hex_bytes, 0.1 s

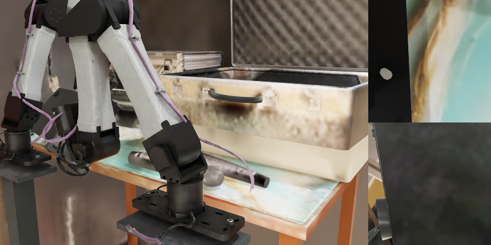R -293 268 870, -38 27 88, 73 68 11, 59. L -322 153 1190, -48 88 6, 76 38 52, 89. Camera 309, 0 22 98, 100 0 0

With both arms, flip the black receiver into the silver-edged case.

80080080080080080075982179584383A80080C00F
